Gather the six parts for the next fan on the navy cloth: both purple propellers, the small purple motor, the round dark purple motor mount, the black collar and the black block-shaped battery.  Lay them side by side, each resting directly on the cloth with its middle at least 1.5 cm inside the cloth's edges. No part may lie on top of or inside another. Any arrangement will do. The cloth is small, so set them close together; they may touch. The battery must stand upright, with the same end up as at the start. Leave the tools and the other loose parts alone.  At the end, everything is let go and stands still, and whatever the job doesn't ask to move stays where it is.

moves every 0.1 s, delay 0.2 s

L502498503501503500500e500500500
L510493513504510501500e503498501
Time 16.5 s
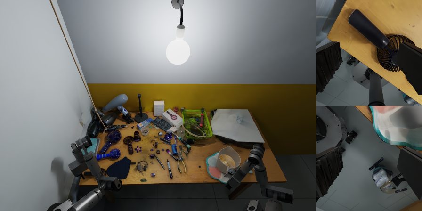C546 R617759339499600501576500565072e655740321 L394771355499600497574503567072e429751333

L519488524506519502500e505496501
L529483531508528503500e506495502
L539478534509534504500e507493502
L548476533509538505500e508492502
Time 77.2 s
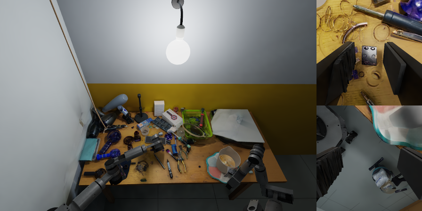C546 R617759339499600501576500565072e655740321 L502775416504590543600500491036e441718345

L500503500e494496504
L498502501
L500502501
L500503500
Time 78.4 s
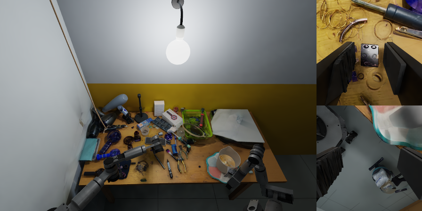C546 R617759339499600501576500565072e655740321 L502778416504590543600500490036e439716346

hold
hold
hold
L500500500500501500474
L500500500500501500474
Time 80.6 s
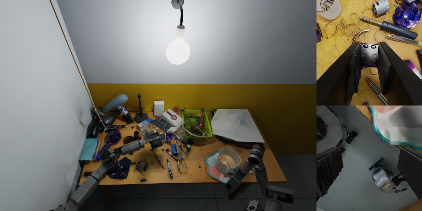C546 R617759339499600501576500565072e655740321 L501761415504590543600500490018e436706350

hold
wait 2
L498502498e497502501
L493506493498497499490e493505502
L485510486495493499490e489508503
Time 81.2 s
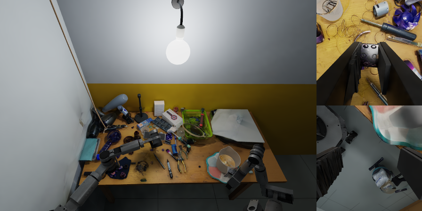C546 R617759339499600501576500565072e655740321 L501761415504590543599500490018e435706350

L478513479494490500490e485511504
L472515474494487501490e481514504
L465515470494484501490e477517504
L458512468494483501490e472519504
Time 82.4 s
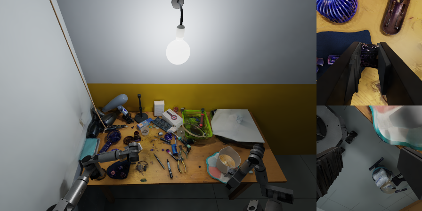C546 R617759339499600501576500565072e655740321 L448768382475593526579505561018e404725351

L464494486506488501490e479509494
L473495490504491501490e485507495
L484497494502495501490e492504497
L494499498e497501499
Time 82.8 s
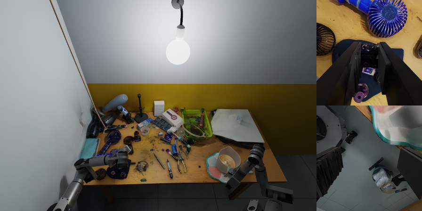C546 R617759339499600501576500565072e655740321 L432765376467590527566501575018e396729349

hold
hold
hold
hold
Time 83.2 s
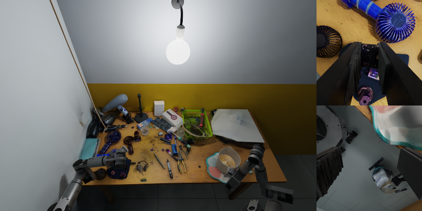C546 R617759339499600501576500565072e655740321 L430765375467590527565501576018e394730349

L500504500
L500509500
L499511500
L498511500
L499511500
L500511500
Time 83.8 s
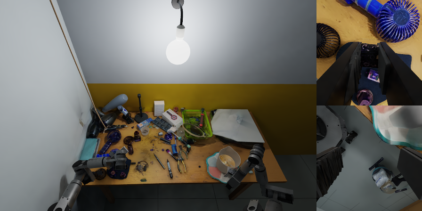C546 R617759339499600501576500565072e655740321 L430769375467590528564500577018e393732348

L499510499
L499510499
L500511500
L500511500
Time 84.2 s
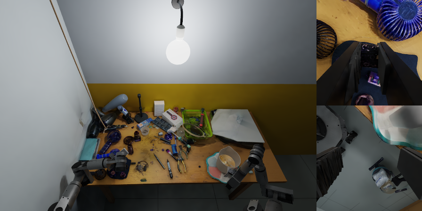C546 R617759339499600501576500565072e655740321 L430773375467590528565500576018e392734346

L499508500
L499506500
L500503500500500500514e502507497
L500501500500500500512e503506497
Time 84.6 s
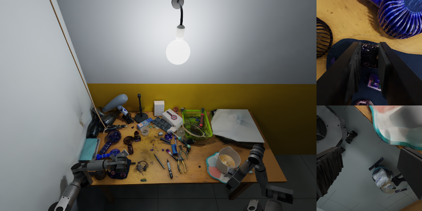C546 R617759339499600501576500565072e655740321 L430777375467590528565500576018e391735345

hold
hold
L500496500
L500492500
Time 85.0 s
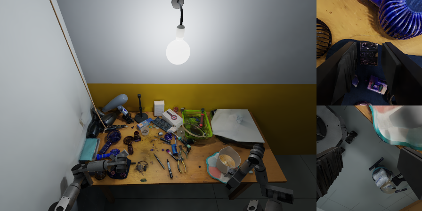C546 R617759339499600501576500565072e655740321 L430777375467590528564500576030e391736345

L500489500
L501487500
L501488500
L503489502500500500540
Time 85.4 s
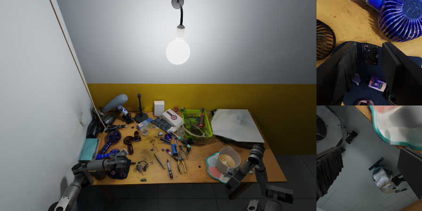C546 R617759339499600501576500565072e655740321 L429773375466590527564501577030e392735346

L506489504500500500540
L506491504500500500518
L503496502
hold
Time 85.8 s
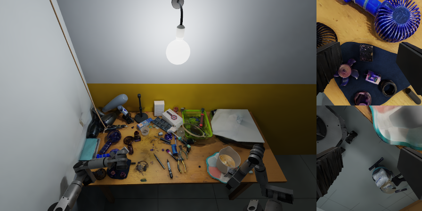C546 R617759339499600501576500565072e655740321 L431769376466590528564500577071e394733347

hold
hold
L507499504501503500500e503497502
L527495514502510500500e513485508
L550490527503519501500e525471514
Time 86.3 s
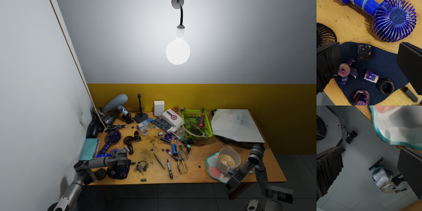C546 R617759339499600501576500565072e655740321 L432768377467590528566500575071e397730349

L566482539505525503500e535458517
L572473545508526505500e540449515
L569465547511525505500e539446510
L560461545512523506500e534450504
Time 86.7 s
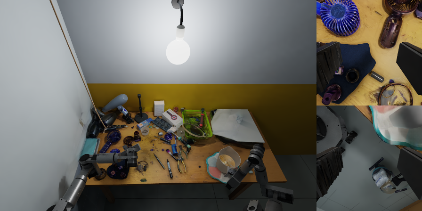C546 R617759339499600501576500565072e655740321 L459762392476587544587499549071e408716353

L545464537511517505500e527459500
L527474523507510503500e516474499
L510489509503504502500e507489499
L502498502
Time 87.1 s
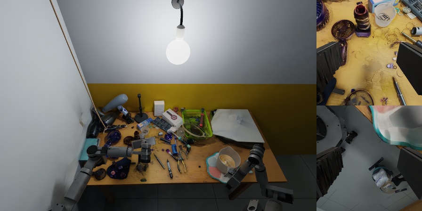C546 R617759339499600501576500565072e655740321 L478748407485578561597499524071e419701355

hold
hold
hold
L502502501e501500500
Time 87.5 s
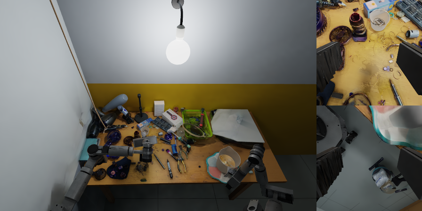C546 R617759339499600501576500565072e655740321 L479748407485578561597500524071e421699355

L508508504500502500500e503501499
L515516507499505500500e506502499
L521522511499507499500e508503498
L526527515500508499500e511504497
L529530518500510500500e515505496
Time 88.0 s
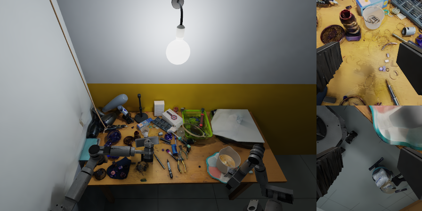C546 R617759339499600501576500565072e655740321 L486754410490578562599499517071e423699354

L532531520501512500500e516506495
L533530523503512499500e517507494
L533527525504513499500e517507494
L533523525505514499500e518507493
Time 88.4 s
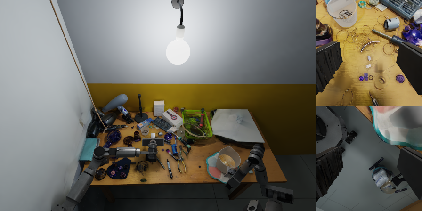C546 R617759339499600501576500565072e655740321 L500766419502577564600497500072e429702352

L532518525506514499500e517507493
L531512524508514499500e517508493
L530506522508514499500e515507493
L527501519508514500500e513507493
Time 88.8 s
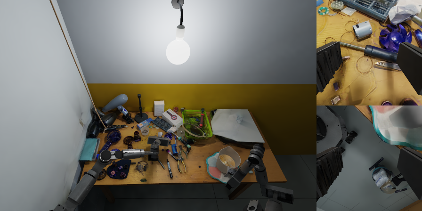C546 R617759339499600501576500565072e655740321 L515774430519571568597495478072e436705349

L524498515508512500500e511506494
L520497511507510500500e510505495
L515496508505507500500e507503496
L508498505503504500500e504502498
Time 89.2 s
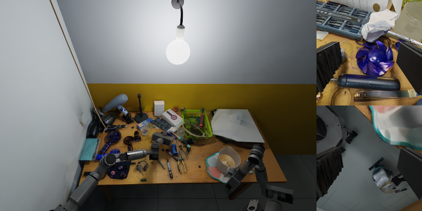C546 R617759339499600501576500565072e655740321 L525773436532562571592498460072e441707347

L503499501e500501500
hold
hold
hold
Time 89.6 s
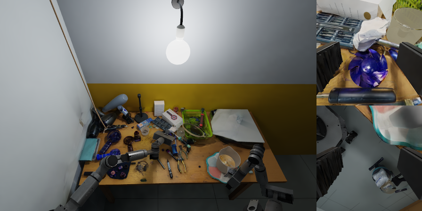C546 R617759339499600501576500565072e655740321 L527773437535560572590499456072e443708346

hold
L500503500
L500506500
L500507500
L500505500
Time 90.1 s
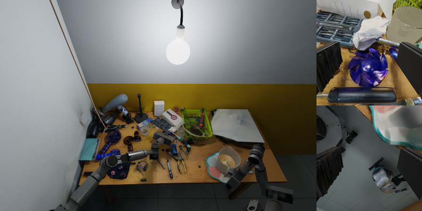C546 R617759339499600501576500565072e655740321 L527774437535561572590499457072e443709346

L500504500
L500505500
L500505500
L500505500
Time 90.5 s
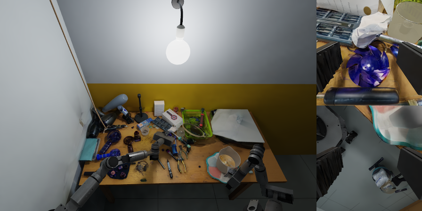C546 R617759339499600501576500565072e655740321 L527776437535560572590499457072e443710345

L500504500
L500504499
L500503499
L500503500
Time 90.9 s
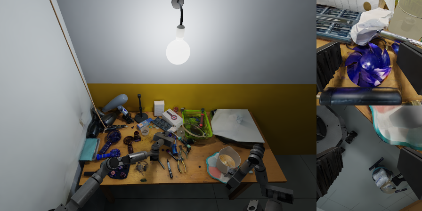C546 R617759339499600501576500565072e655740321 L527778437535561572590499457072e444712345

L500503500
L500503500
L500502500
L500502500
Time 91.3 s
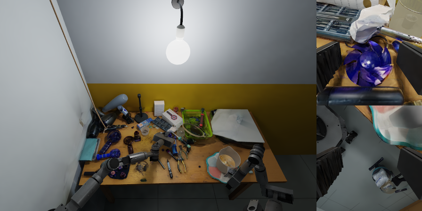C546 R617759339499600501576500565072e655740321 L527779437535560572590499457072e444712344

L500502500
L500503500
L500503500
L500502500e501497500
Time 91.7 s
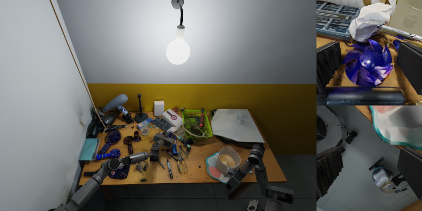C546 R617759339499600501576500565072e655740321 L527779437535560572590499457072e445713344

L500502500e501496500
L499501501
L499502500
hold
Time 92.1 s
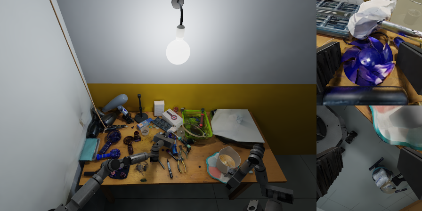C546 R617759339499600501576500565072e655740321 L527781437535561572590500457072e445713344

hold
hold
L500500500500500500475
L500499500500500500475
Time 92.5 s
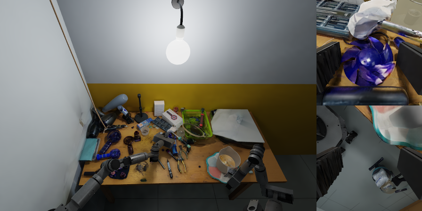C546 R617759339499600501576500565072e655740321 L527781437535560572590499457072e445713343

L500499500500500500490
L500500500500500500491
L500500500500500500491
hold
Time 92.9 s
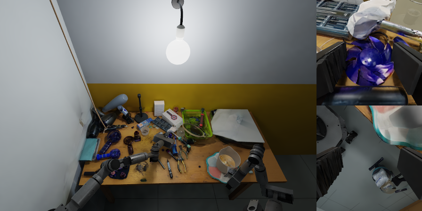C546 R617759339499600501576500565072e655740321 L528781437535560572590500456056e445712344

L500495500
L500489500
L501486500
L500485501
L500486500
L498487497
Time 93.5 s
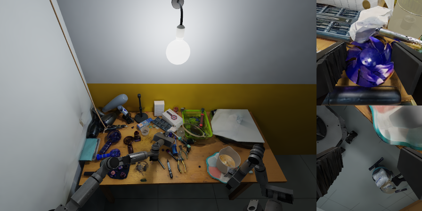C546 R617759339499600501576500565072e655740321 L528776437535561571590499456056e443709345

L496488494
L494487494
L494487494
L495488494
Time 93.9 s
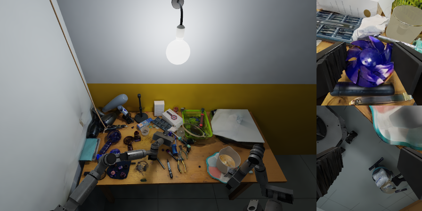C546 R617759339499600501576500565072e655740321 L526771435535561571590499456056e440704348

L497492497
L499497500
hold
hold
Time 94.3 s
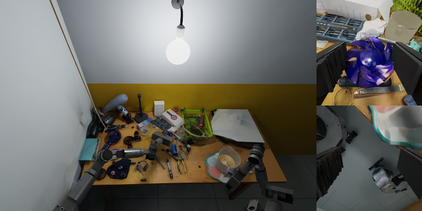C546 R617759339499600501576500565072e655740321 L525768433535561571590499456056e436700350

hold
L497501498500499500490e498499501
L490503494498496500490e496497502
L481505489496491501490e494495503
L473505484496487501490e492494503
L468504479496486501490e490492504
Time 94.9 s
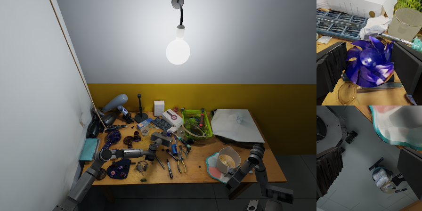C546 R617759339499600501576500565072e655740321 L520769431529563572593499463056e434699351

L463499476497484501490e488490504
L460492474499483501490e488489504
L459488473501484501490e487489504
L461483475503485501490e487490503
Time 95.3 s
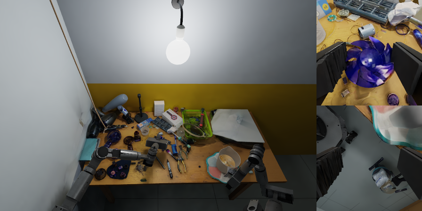C546 R617759339499600501576500565072e655740321 L504769421510566574599500487056e430695352

L465480478504487500490e488491503
L470481482504490499490e489492502
L477484487504492500490e492494502
L487490492502496500490e496497501
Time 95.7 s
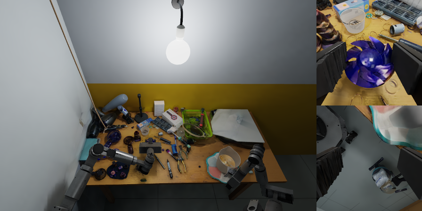C546 R617759339499600501576500565072e655740321 L488762412494562578600500507056e426692354

L496496496e497498500
hold
hold
hold
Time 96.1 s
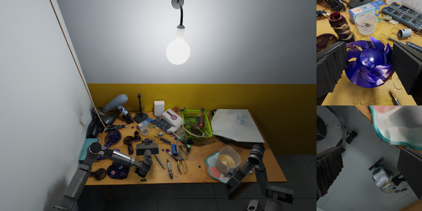C546 R617759339499600501576500565072e655740321 L485759410492561579599500511056e423691354

hold
L491505495500497500490e498503501
L468515481498489499490e491509502
L443523464497482499490e483516504
L428522455498478500490e477520505
L426515453500479501490e476521504
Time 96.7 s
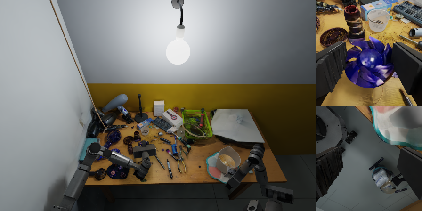C546 R617759339499600501576500565072e655740321 L471763402480562576596499526056e420694355

L438507460501484502490e478518502
L461503475501490501490e486512501
L486501491500496500490e494505500
L498500498
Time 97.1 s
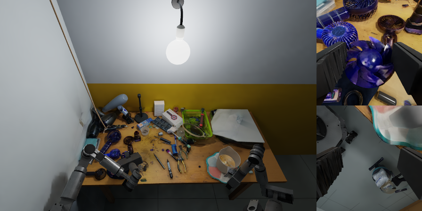C546 R617759339499600501576500565072e655740321 L446767386461561569587500549056e413700356

hold
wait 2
L500505500
L500509500
L500511500
